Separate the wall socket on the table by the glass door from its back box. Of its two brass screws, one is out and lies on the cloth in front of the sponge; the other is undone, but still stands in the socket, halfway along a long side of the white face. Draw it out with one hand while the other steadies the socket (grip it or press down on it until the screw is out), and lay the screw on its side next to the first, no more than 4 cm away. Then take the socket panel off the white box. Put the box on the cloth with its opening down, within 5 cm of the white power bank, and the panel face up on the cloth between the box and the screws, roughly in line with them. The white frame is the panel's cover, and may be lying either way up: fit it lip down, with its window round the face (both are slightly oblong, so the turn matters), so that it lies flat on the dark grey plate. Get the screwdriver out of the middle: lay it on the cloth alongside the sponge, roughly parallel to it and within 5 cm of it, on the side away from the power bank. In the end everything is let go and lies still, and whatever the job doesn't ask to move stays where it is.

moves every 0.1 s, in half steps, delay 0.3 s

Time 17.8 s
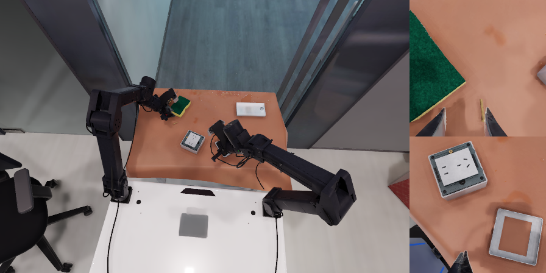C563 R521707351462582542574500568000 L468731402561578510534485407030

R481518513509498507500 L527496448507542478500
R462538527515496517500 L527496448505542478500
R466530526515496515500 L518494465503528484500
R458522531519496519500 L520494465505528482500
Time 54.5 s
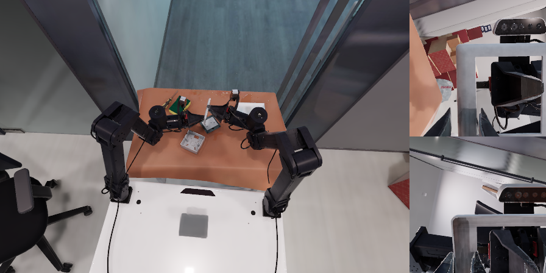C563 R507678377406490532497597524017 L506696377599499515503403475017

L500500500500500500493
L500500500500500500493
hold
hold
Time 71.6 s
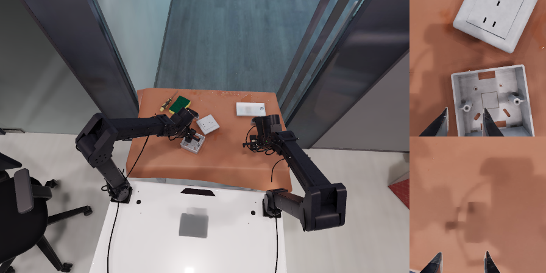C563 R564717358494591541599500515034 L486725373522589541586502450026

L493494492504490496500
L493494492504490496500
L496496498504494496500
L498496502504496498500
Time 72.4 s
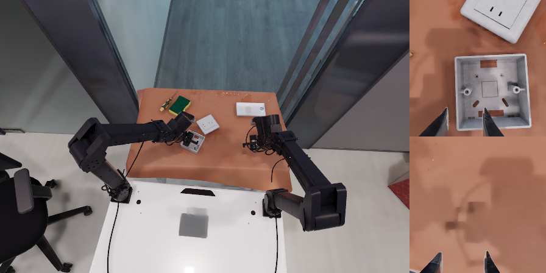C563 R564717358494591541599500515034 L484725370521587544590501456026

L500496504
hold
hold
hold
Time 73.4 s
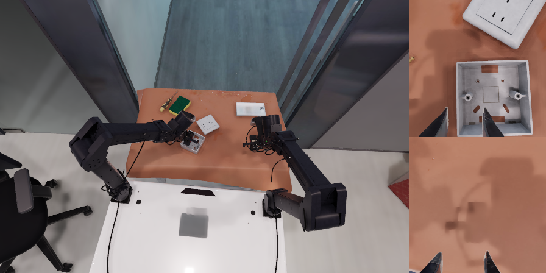C563 R564717358494591541599500515034 L484728374520587545591501458026

L509518511
L506522506
L504524502
L502522500
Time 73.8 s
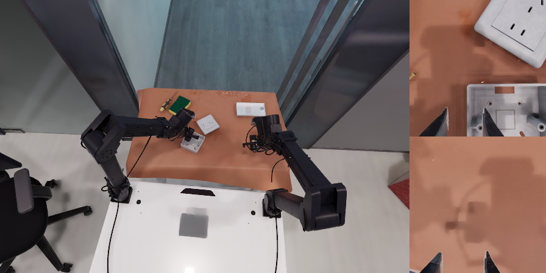C563 R564717358494591541599500515034 L485732379520587545591501459026

L502520500
L504520500
L502520500
L502518500
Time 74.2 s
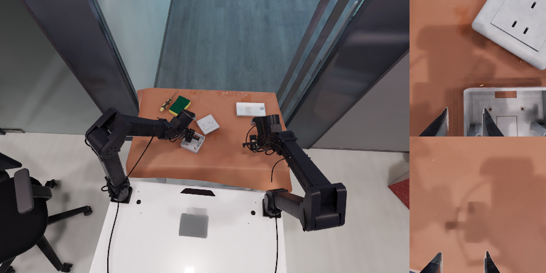C563 R564717358494591541599500515034 L485736380521587545591500458026

L502512498
L502506498
L502504498
L502504498
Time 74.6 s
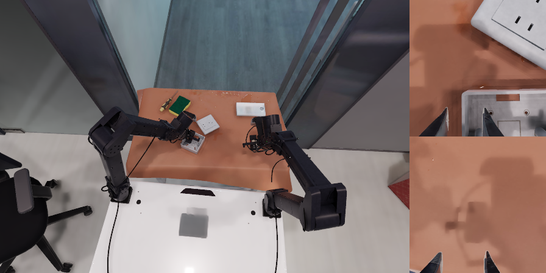C563 R564717358494591541599500515034 L485738380521587545591500458026

L502504498
L502504498
hold
hold
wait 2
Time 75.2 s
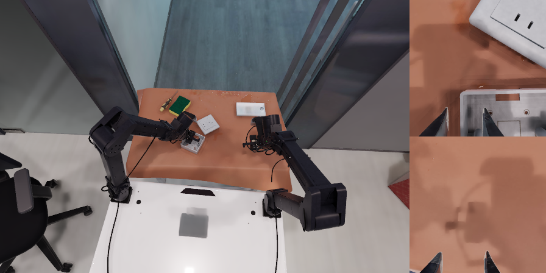C563 R564717358494591541599500515034 L486739380521587545590500457026

R500500500500500500532 L500500500500500500474
R500500500500500500532 L500500500502498500474
R500500500500500500519 L500500500502498500487
hold
hold
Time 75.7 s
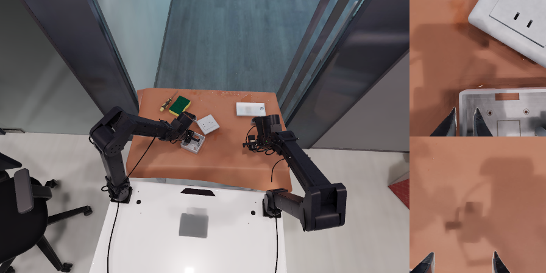C563 R564717358494591541599500515063 L486739380521587545590500457004

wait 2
L500470502502498498497
L502440504506498494497
L508420503505498490497
L519434509513496477497
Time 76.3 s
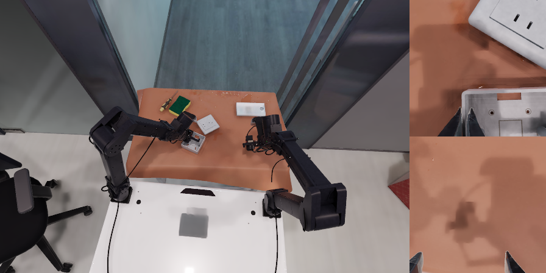C563 R564717358494591541599500515065 L485738380520587546591501458004

L525450510518494469497
R481486511503490512500 L533462514522492462497
R459472523508482526500 L539460519523492458497
R442460530510476533500 L540458521525492458497
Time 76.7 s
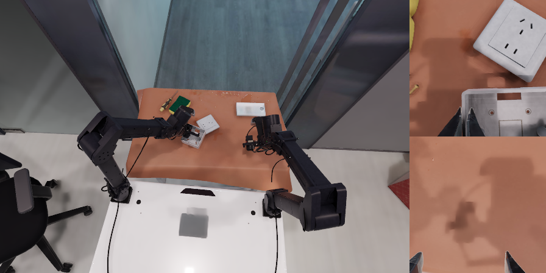C563 R564717358494591541599500515065 L486727381527580553592495461004

R438458532510476535500 L540456521527492458497
R440458534510476535500 L540454521527492458497
R440458532512476535500 L540458521527492458497
R440456532512476535500 L538458522527492458497
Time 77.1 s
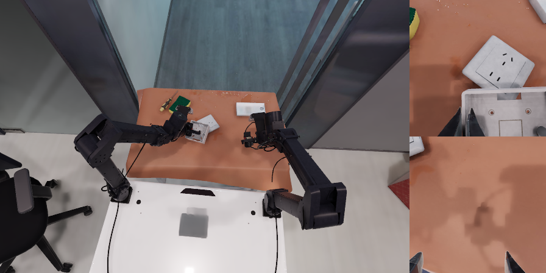C563 R555711363473586543595516526065 L492722385540563566591479465004

R440454532513476537500 L537456520527492456497
R440452532513476537500 L535452520529492456497
R440452532513474537500 L535452520529492456497
R434456534512474535500 L533450518529492456497
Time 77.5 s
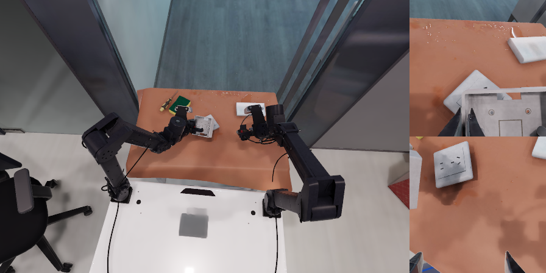C563 R545705369450576542585534539065 L497717388547542578587464466004

R430460535512476535500 L533450518527492456497
R434482532510484525500 L525458510520496471497
R444500528507492516500 L514470503511500485497
R455508523505496508500 L508482499506502494497
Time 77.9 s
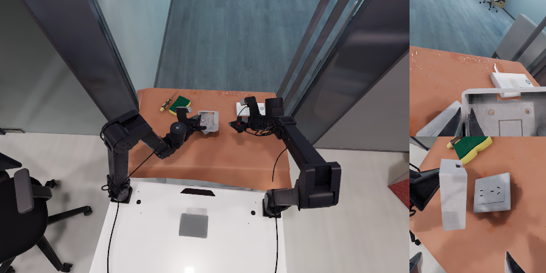C563 R534698375430560538570548553065 L502712392548518586580450465004

R475506516 L508490497
R481506513 L508490497502504496497
R481508513 L510492497502504496497
R481508511 L506494498
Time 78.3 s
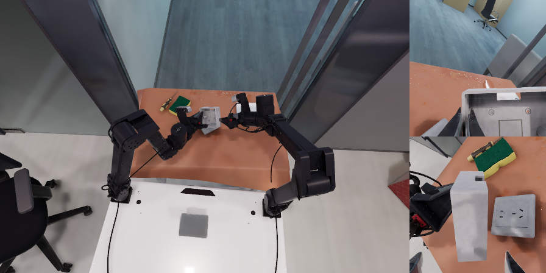C563 R526700378425555536564551557065 L503709393547512587578448465004

R485506511 L506494498
R487504509
R487506509
R487504509
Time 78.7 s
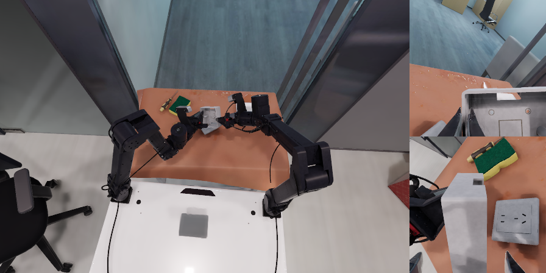C563 R523702380425555536565551557065 L503708393548510587577447464004

R487506509
R490500507
R494496506
R498496504
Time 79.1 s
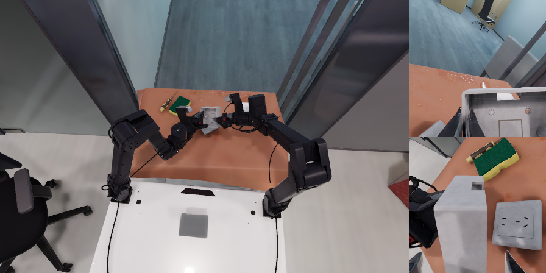C563 R520704381425555536565551557065 L504708393548510587576447464004

R498496504
R498496504
R498496504
R498496502
R498496502
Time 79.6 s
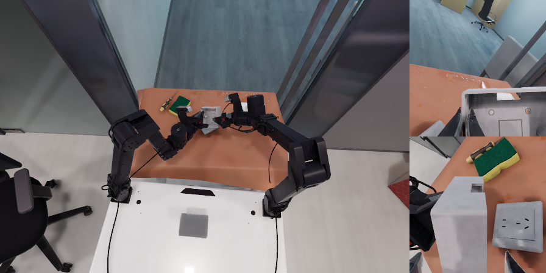C563 R520704381425555536565551557065 L504708393549510587576447464004

hold
hold
hold
hold
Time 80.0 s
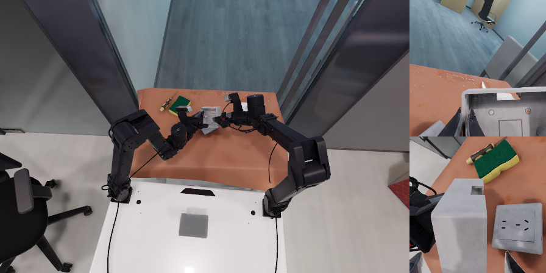C563 R520703382425554537565551557065 L504708393549510587576447464004

R500500500500500500460
R500500500500500500460
R500500500500500500460
R500500500500500500468
R500500500500500500468
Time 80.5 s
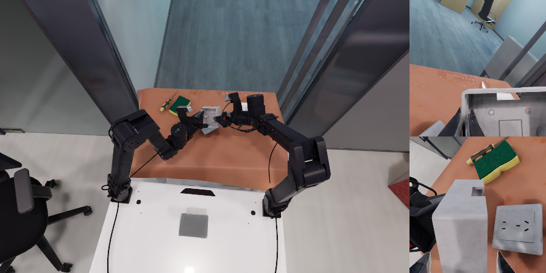C563 R520703382425554537564551557034 L504708393549510587576447464004

R500500500500500500468
hold
hold
hold
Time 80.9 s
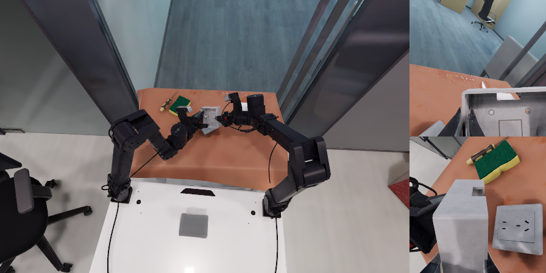C563 R520703382425554537564551557034 L504708393549510587576447464004

hold
L500500500500500500525
L500500500500500500525
L500500500500500500518
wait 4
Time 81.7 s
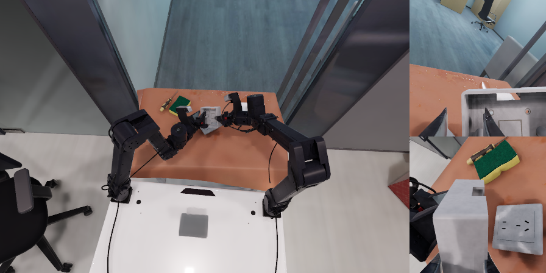C563 R520704382425554537564551557034 L504708393549510587576446464027

L481490481
L461478460
L451470451500500502500
L439478464499500508500
L430492475497500516500
L427502481495502520500
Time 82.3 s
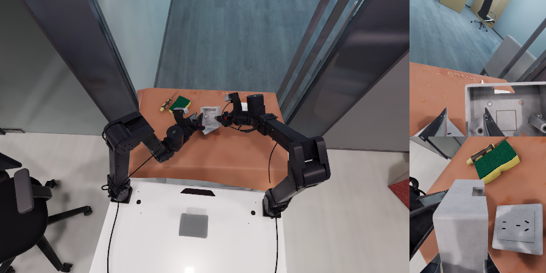C563 R520704382425554537564551557034 L498705386550510586576446462027

R510504501505498492490 L427506483495502522500
R518508503511496483490 L425510487496504524500
R526512504516494477490 L425514489494504526500
R528510504518494475490 L425514487494504528500
